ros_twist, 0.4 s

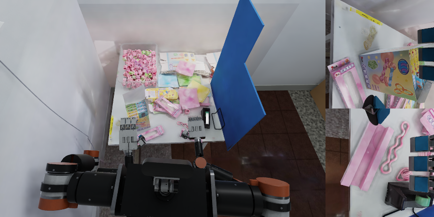R 453 -155 108, 9 -5 -99, -88 47 -10, 49, tips -100 -60 140, -108 -124 141, -80 -138 137, -55 -156 134. L 376 195 208, 45 7 -89, 69 60 40, 78, tips -102 53 142, -120 148 144, -91 163 142, -61 175 139. Camera -85 13 1311, 50 2 -86, 6 -100 2

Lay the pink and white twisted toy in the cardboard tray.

right_twist: {linear: {x: 0.044, y: 0.021, z: -0.015}, angular: {x: -0.09, y: 0.05, z: 0.07}}
right_gripper: {position: 0.045}
right_thumb: {thumb_x: 0.000, thumb_y: 0.000, thumb_z: 0.000}
right_index: {index_x: 0.002, index_y: 0.003, index_z: -0.001}
right_middle: {middle_x: 0.002, middle_y: 0.003, middle_z: -0.001}
right_ring: {ring_x: 0.001, ring_y: 0.002, ring_z: -0.001}
left_twist: {linear: {x: -0.027, y: -0.002, z: -0.042}, angular: {x: -0.02, y: 0.06, z: 0.04}}
left_gripper: {position: 0.078}
left_thumb: {thumb_x: 0.000, thumb_y: 0.000, thumb_z: 0.000}
left_index: {index_x: 0.000, index_y: 0.000, index_z: 0.000}
left_middle: {middle_x: 0.000, middle_y: 0.000, middle_z: 0.000}
left_ring: {ring_x: 0.000, ring_y: 0.000, ring_z: 0.000}
